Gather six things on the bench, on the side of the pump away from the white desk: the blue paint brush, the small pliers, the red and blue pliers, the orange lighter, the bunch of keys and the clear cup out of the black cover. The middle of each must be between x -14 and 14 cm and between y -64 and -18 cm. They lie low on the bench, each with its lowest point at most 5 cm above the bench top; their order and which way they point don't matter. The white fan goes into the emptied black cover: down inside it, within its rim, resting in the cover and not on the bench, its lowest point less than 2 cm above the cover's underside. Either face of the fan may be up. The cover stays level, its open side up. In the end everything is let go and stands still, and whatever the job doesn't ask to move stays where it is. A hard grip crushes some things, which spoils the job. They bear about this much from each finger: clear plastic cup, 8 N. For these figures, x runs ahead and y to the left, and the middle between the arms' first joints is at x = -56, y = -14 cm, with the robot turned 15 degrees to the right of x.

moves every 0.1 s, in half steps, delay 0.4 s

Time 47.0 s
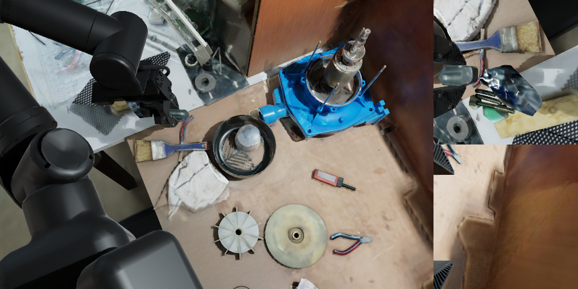C576 R609725204561558553565501424108e499714149 L477743330518598506504493600032e404637343

L569496466
L566498467499504497490
L568498471499506497490
L567498473499506497490
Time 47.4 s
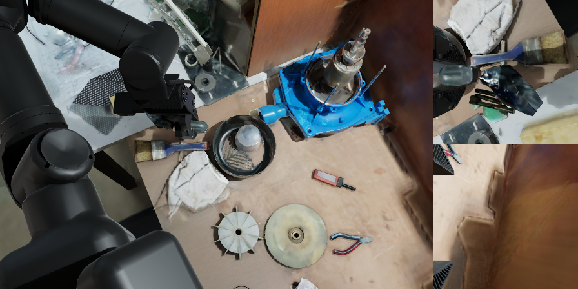C576 R609725204561558553565501424108e499714149 L489743323518598506508493599032e417647350

L568498471499506497490
L567500473
L569500474499504497490
L567500477500506496490
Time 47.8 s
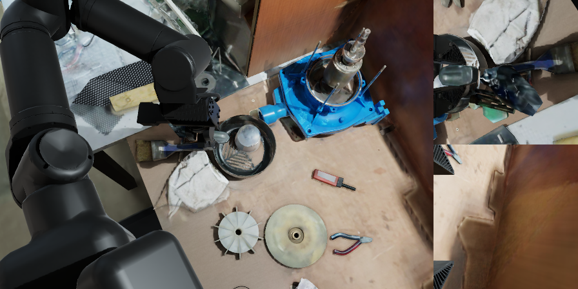C576 R609725204561558553565501424108e499714149 L503742317520598505511493599032e431657352

L566500479500506496490
L569502478
L570502481501504498490
L570502481499506497490
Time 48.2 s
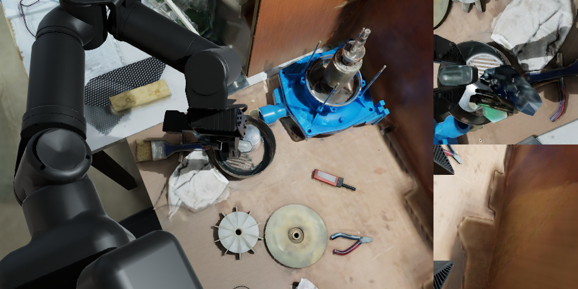C576 R609725204561558553565501424108e499714149 L517742311522597504515493599032e445664351

L572502485500504496490
L569502485500504496490
L567504484500506496490
L571504486500504496490
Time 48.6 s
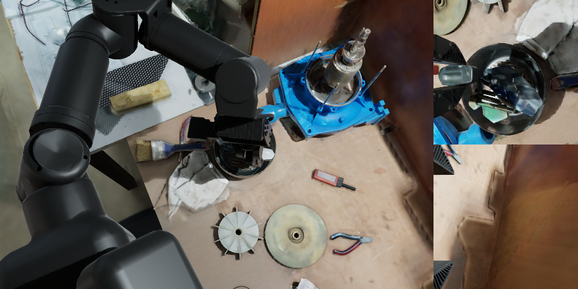C576 R609725204561558553565501424108e499714149 L531743307524597503518493598032e458667348

L569504485499504497490
L570506488499504497490
L571506491499504495490
L568506491499504495490
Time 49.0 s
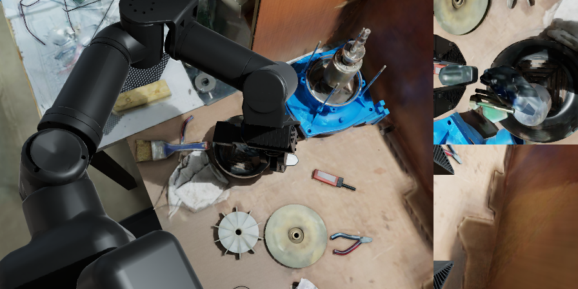C576 R609725204561558553565501424108e499714149 L545744303527596502521492597032e470669344

L570506492500504496490e548482475
L572508492500504496490e549478473
L571508498501504494490
L569512497499504495490
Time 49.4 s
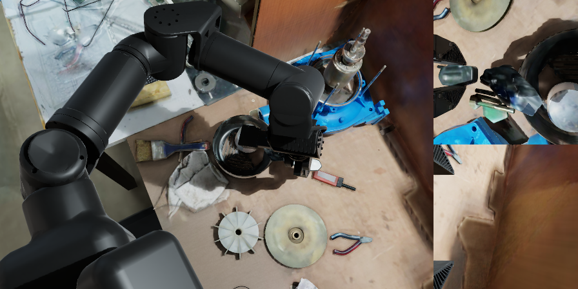C576 R609725204561558553565501424108e499714149 L559746301530595500524493597032e480669338

L571514498499504495490
L569514497
L568518499500502496490
L569522501500504493490
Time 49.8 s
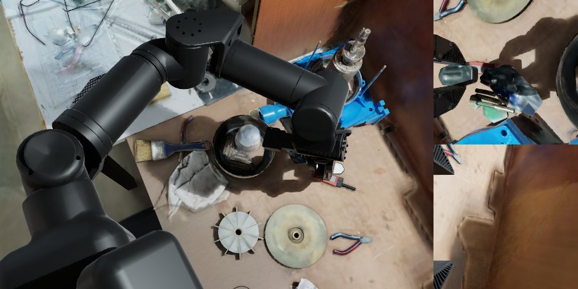C576 R609725204561558553565501424108e499714149 L574749299533594497527493596032e490667332

L564526506500504493490
L559532502
L556540503500502496490
L546534504
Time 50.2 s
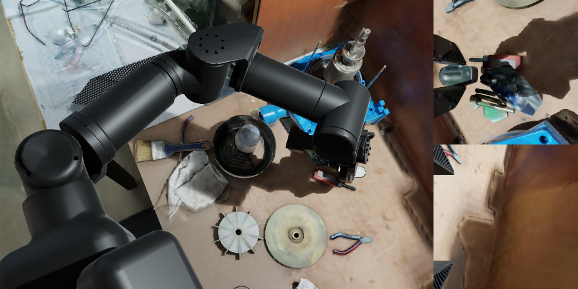C576 R609725204561558553565501424108e499714149 L589753299537593496530493595032e498666323

L528536507
L521538503501500498490
L510536503
L501530503
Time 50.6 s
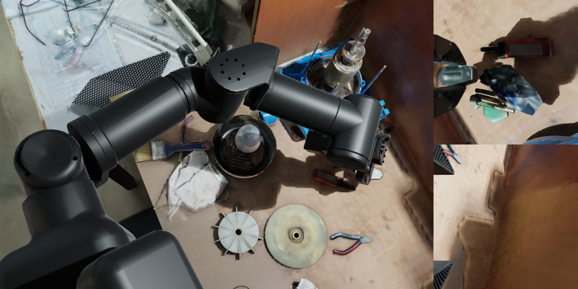C576 R609725204561558553565501424108e499714149 L600760299540591494531492595032e504667314

L502514501500500500520
L500504500500500500520
L502500501500500500518
L502500501500500500507
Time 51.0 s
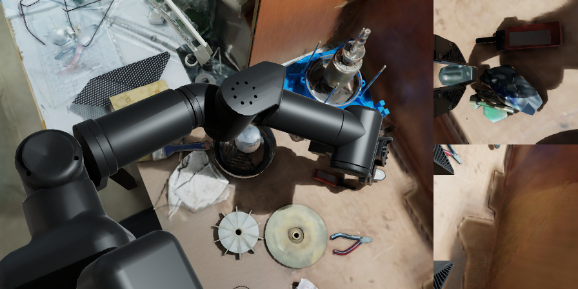C576 R609725204561558553565501424108e499714149 L603766299541591494531492595032e507669307

hold
hold
hold
hold
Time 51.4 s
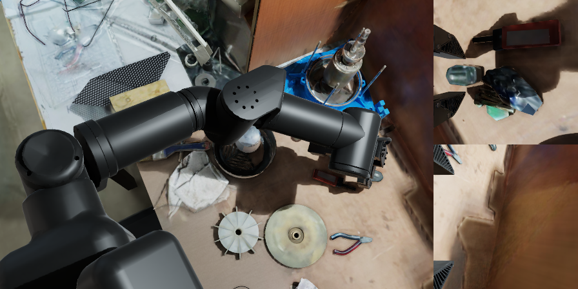C576 R609725204561558553565501424108e499714149 L603767299540591494531493595051e507669307

L489450503500500500510
L479404504500500500510
L494424506499502497507
L502472497e498478515
Le501490503
L499500509
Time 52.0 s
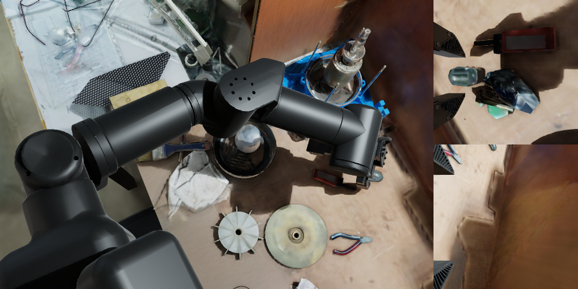C576 R609725204561558553565501424108e499714149 L600758300540592495531492595058e506667311

L500502504
hold
hold
hold
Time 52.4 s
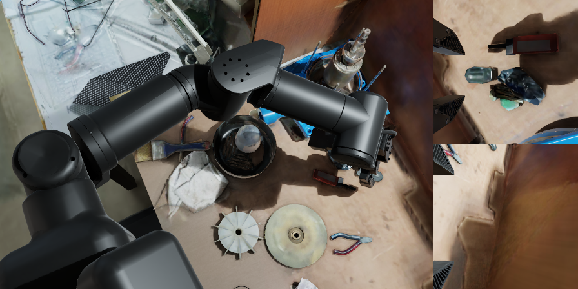C576 R609725204561558553565501424108e499714149 L601755299541591494532492594060e505663315

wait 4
L472490497499496502500
L446480493500494504500
L436482494500494504500
L436488490500494504500
L431494494500494507500
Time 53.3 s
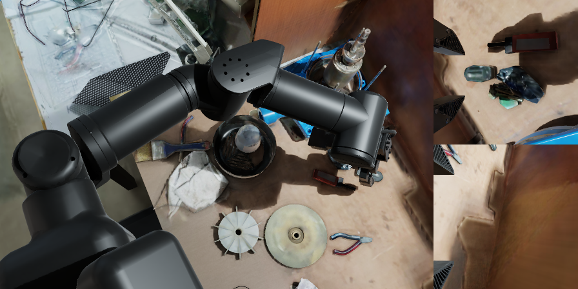C576 R609725204561558553565501424108e499714149 L598754299540591494530492595060e503664318

L433492495498496508500
L432492497498494508500
L432494501500492507500
L433496500501494510500e469498528
